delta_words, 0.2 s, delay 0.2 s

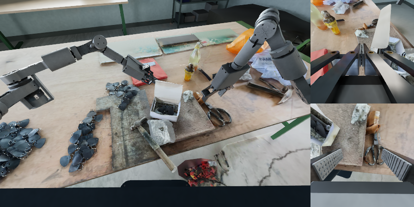R 262 467 424, -7 98 16, 92 0 38, 81. L 12 480 544, 77 64 3, 4 0 -100, 0. Base. Head 0 50. Camera 621, 0 77 64, 100 0 0

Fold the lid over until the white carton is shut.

R right 0 L left 6 up 17 near 29 tipaway 0 open 1 B500500500 E500500
